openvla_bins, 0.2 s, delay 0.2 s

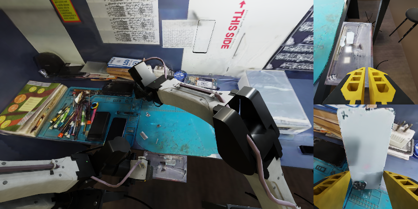R -44 -75 634, -14 -17 98, 97 -23 10, 67. L -40 257 507, 73 43 53, -9 83 -54, 4. Camera 560, -5 -54 -84

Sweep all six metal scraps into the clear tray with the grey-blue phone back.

129 143 124 129 128 129 129 118 125 130 128 128 128 0
